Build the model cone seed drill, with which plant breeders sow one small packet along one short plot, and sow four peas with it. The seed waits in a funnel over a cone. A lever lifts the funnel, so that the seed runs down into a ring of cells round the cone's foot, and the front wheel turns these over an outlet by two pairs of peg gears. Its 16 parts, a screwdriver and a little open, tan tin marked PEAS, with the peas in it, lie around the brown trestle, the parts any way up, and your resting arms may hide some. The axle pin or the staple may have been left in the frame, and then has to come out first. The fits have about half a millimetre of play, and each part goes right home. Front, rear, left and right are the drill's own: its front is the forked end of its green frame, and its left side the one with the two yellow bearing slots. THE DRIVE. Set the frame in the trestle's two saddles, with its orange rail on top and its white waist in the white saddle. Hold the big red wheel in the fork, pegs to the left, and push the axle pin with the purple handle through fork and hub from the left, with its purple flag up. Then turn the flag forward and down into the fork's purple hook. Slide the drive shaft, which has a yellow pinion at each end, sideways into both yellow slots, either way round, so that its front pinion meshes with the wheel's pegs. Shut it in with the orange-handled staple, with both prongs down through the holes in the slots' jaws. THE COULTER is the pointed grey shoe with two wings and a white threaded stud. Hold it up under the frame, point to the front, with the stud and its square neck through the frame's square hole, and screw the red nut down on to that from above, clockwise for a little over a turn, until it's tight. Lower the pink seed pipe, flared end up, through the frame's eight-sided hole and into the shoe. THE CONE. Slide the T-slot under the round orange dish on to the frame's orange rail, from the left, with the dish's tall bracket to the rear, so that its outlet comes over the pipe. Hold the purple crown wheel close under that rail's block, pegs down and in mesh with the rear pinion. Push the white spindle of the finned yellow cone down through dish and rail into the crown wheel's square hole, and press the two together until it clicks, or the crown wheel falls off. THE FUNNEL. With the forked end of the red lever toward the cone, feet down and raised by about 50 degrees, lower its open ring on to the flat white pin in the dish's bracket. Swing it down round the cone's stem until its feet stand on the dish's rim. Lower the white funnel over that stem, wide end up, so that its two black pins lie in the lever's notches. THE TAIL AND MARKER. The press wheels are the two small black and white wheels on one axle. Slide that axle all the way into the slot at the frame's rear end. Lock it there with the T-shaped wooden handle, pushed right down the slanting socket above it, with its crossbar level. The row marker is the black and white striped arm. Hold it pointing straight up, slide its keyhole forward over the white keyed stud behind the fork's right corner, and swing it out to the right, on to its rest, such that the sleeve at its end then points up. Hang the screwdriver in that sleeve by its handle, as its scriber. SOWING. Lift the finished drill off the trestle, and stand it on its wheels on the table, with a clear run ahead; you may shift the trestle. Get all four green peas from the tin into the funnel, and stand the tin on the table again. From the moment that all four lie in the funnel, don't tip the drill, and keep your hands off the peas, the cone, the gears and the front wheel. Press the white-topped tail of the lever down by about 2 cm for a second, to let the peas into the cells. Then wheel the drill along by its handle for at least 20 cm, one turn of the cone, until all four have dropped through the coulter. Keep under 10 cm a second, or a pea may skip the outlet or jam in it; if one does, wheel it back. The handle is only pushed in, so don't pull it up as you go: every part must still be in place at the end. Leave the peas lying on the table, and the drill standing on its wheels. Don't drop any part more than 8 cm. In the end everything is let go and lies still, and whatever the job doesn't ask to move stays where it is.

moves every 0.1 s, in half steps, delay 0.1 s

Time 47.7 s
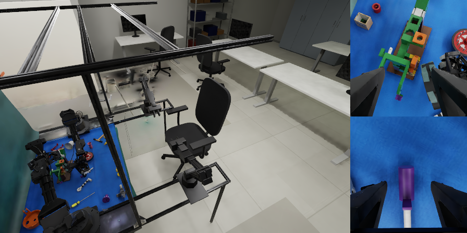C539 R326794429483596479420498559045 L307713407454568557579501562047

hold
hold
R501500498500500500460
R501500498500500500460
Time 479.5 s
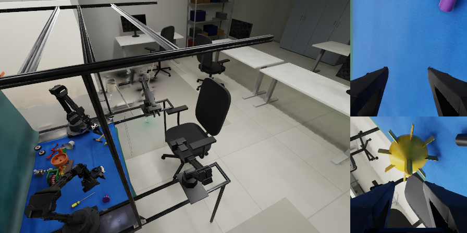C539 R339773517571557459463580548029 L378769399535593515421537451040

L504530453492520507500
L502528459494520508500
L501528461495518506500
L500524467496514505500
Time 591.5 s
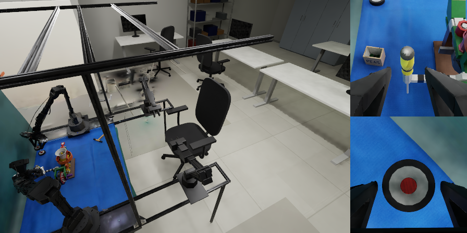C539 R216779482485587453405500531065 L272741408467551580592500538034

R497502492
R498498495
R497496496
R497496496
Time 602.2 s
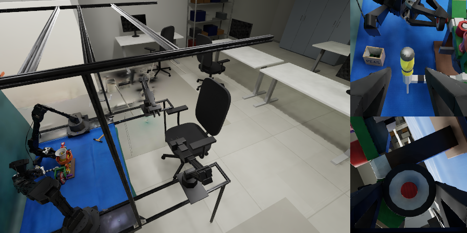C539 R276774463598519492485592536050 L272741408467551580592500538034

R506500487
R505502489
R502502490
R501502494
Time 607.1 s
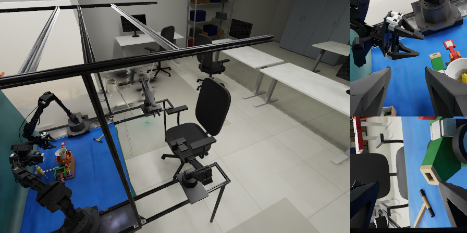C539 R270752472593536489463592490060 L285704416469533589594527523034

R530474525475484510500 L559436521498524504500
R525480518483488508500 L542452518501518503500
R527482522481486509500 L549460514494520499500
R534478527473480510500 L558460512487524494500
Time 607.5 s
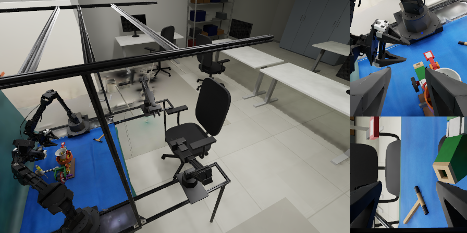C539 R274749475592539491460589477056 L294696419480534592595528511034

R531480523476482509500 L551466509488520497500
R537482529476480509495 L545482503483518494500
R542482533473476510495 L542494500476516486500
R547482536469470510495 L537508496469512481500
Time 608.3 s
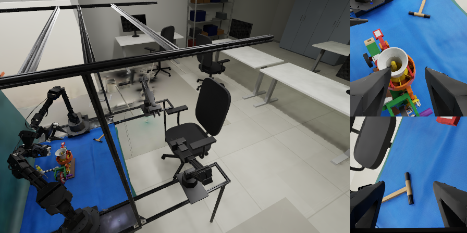C539 R286743486587550504465567434050 L309697417504562578599506490034

R547498536473464505494 L499550488465492481500
R546500535474462503495 L494554489465488481500
R544502534477462502500 L492554489466486484500
R544504534477462502500 L487560490467484486500
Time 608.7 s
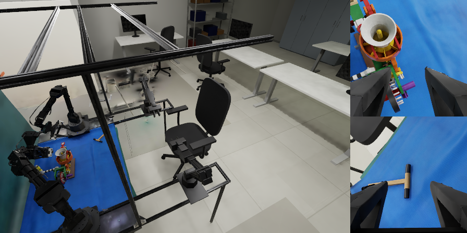C539 R293742492583554515480553418043 L310707413507577563600492498034

R544508534478462501500 L485560489466482488500
R541510535479460501494 L483568490467478491500
R541512535480460500494 L480574491468476494500
R540512532480460500494 L479586492470476497500
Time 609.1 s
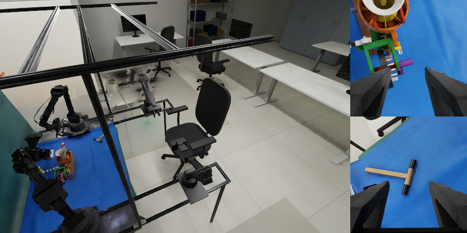C539 R299743497578558525498542409039 L308715411505586550598487512034

R537514529483462499500 L478592494471476500500
R527510522489474499500 L484570497479482501500
R525512518492476498500 L485570499482484505500
R525516518487474499500 L480578500482482509500
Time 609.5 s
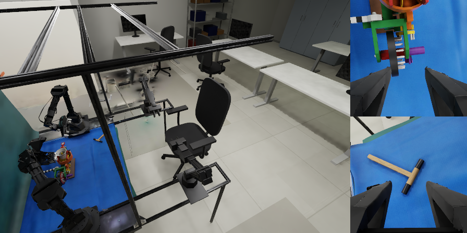C539 R304745502572561535518532407035 L305729409499593537595490529034

R525516516490474498500 L480578500482484509500
R529520518490470498495 L491578491482490509500
R528524520490468498495 L499582479481494509500
R525520516492474498500 L502570481484496506500
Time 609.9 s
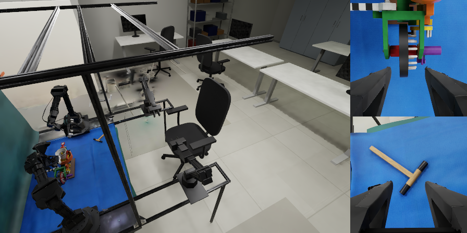C539 R308747505566563542535524409031 L303742407491596527593498537034

R527524517490472498500 L501542489490498502500
R531530519488464497500 L497522496
R534538521488458497500 L497514501
R535542523488458497500 L497512501
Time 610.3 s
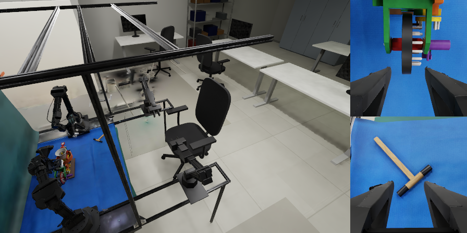C539 R312752508557565550554516417031 L304746406490597524592500538034

R534548521488458497500 L497512501
R533552520486458496500 L496510503
R531560519486458496500 L497508501
R529566518486458496500 L499504502
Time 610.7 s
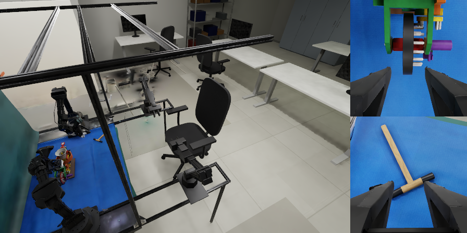C539 R317759511547568556572508431031 L304747406490597523592500538034

R525574518488460497500
R522578519488462497500
R516560514492474498500
R508554515496478500500
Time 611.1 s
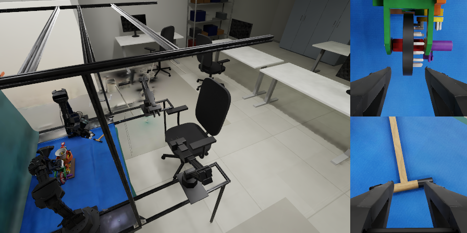C539 R321770514535572560586500449031 L304747406490597523592501538034

R504552515499482502500
R502550514499484502500
R501542516499486502500
R499532515499490502500
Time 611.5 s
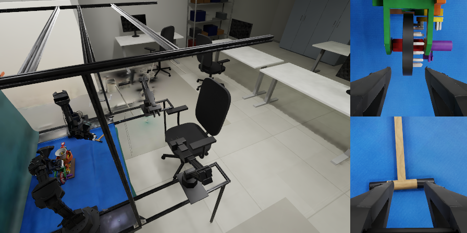C539 R322778514530574561591497459031 L304747406490597523592501538034

R499526522504492502500
R499524522505496503500
R498522523507496503500
R498522523507498503500
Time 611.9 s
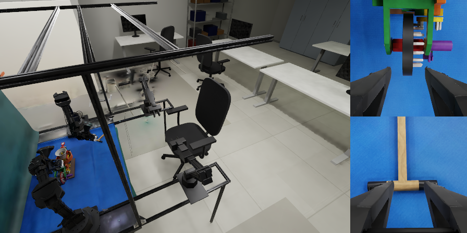C539 R322781515528574561592497462031 L304747406490597523592501538034

R499520526505498503500
R500520524505498503500
R499516522505498503500
R499512517
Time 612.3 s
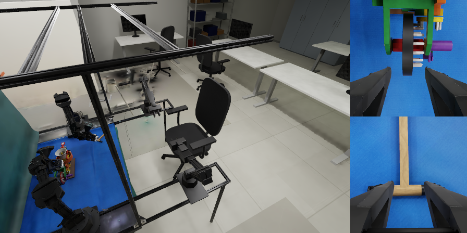C539 R322783517527573563593498462031 L304747406490597523592501538034

R499508513
R499508513
R499508513
R498506510
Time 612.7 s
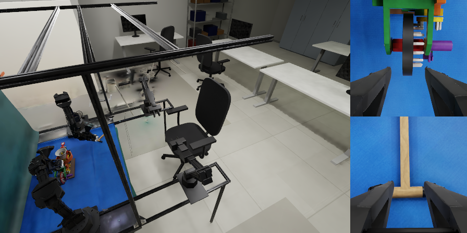C539 R322784518527573563593498462031 L304747406490597523592501538034

R498502508
hold
hold
hold
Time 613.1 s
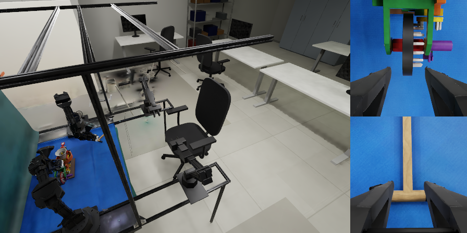C539 R322784519526572564593499463031 L304747406490597523592501538034

hold
R504512506497500501500
R510522511496498500500
R509528522
R508526526
R504518520
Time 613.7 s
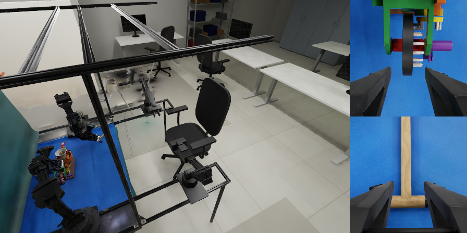C539 R323788522526573563593499463031 L304747406490597523592501538034

R506516516
R505516513
R503512512
R503512512
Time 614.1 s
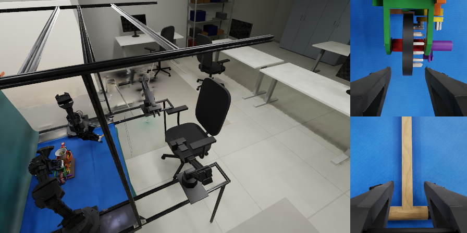C539 R324791525526574563593499463031 L304747406490597523592501538034

R503512512
R503512512
R502508510
R502508510502500501500
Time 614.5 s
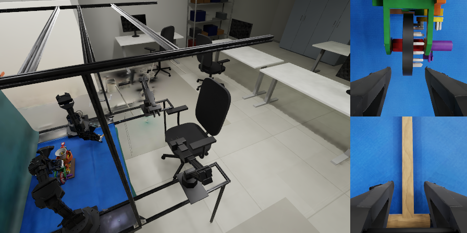C539 R325793526526574563593499463031 L304747406490597523592501538034

R500508509
R499504506
R500502504
hold
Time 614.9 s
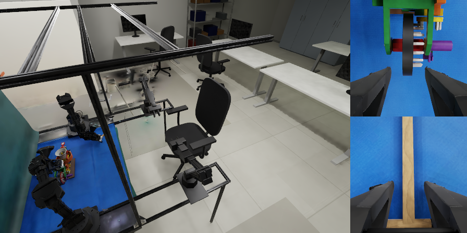C539 R325794527526573563593499463031 L304747406490597523592501538034

hold
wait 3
R499500502502500501469
R500500500502500501469
R500500500502500501484
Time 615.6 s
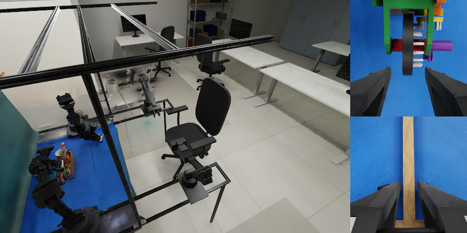C539 R325794528525573563593500463014 L304747406490597523592501538034

R500500500502500501490
R500498500500500500490
R499500497500500500490
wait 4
R498482504504500502490
R494466508507500503490
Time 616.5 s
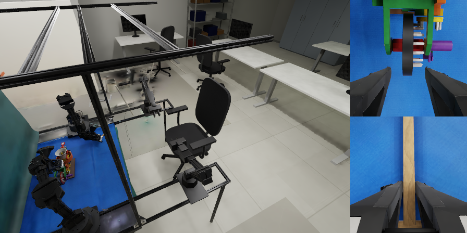C539 R324793529524572565593501464011 L304747406490597523592501538034

R493444488504510511490
R492432465500522518490
R490430447496530522490
R486432440495530524490
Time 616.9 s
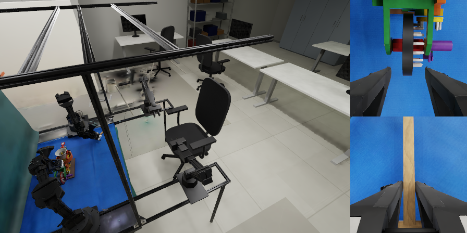C539 R322786527522572566589512457011 L304747406490597523592501538034

R481436442493530523490
R480440444493532523490
R477442445492532523490
R475444446492532523490
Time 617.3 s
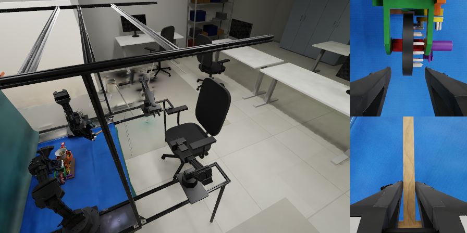C539 R317775518521576561574528439011 L304747406490597523592501538034

R473446450491532524490
R473446450491532524490
R471448453492532523490
R469448454492534523490
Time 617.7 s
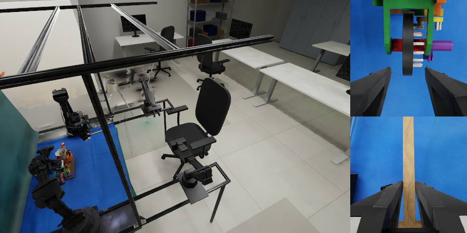C539 R312768512518581556557538427011 L304747406490597523592501538034

R468448456490534522490
R467450458490534522490
R466452460490534522490
R465452461488536521490
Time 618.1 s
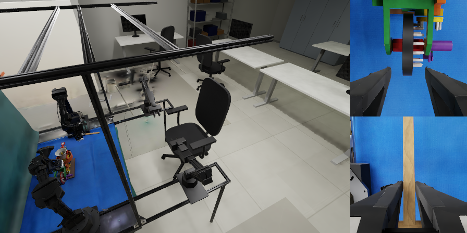C539 R306761507516584551534544417011 L304747406490597523592501538034

R464452463488536521490
R463452465488536521490
R464454468488534521490
R464454468488536521490
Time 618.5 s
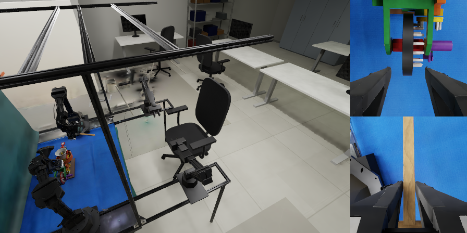C539 R298754502511588545504545411011 L304747406490597523592501538034

R464454470489536519490
R463456471489536519490
R464456474487536518490
R463456476487536518490
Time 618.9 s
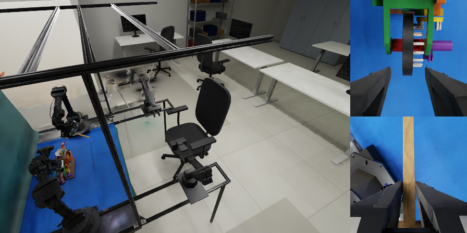C539 R292749499508591541481542411011 L304747406490597523592501538034

R463458476487536518490
R463458476486538520490
R462458478486538520490
R463460480487536518490
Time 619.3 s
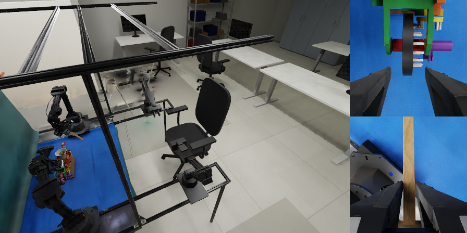C539 R286744497504593537456535417011 L304747406490597523592501538034

R463460480487536518490
R463460480487538518490
R464460483486538520490
R463462485484538519490
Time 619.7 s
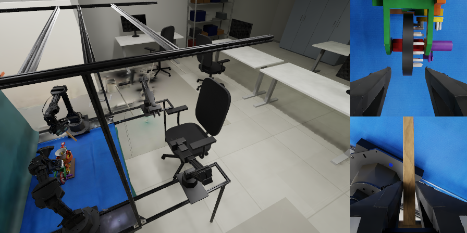C539 R279738495498594534432524431011 L304747406490597523592501538034

R463464485485538517490
R463464485485538517490
R465468481484538519490
R466472478483538518490
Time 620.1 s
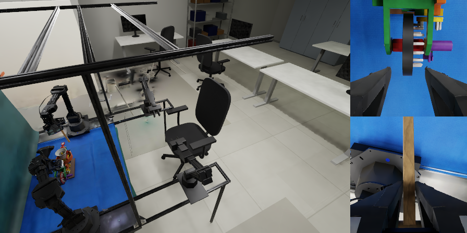C539 R273735494494595531415511448011 L304747406490597523592501538034

R477486474482528514490
R486496473485518508490
R495502473487510505490
R497502479489506504490
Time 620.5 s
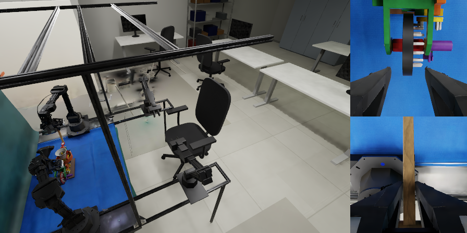C539 R271735491491596527409502459011 L304747406490597523592501538034

R498504481493504501490
R501508485
R502510486497502501490
R501514487
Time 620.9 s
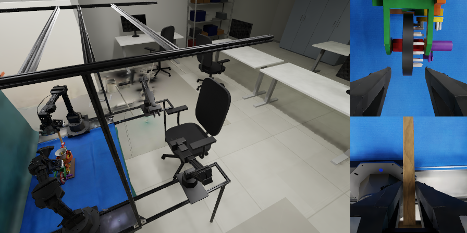C539 R271736490490596526408501460011 L304747406490597523592501538034

R500510491
R501504494
R501500494
R501500494
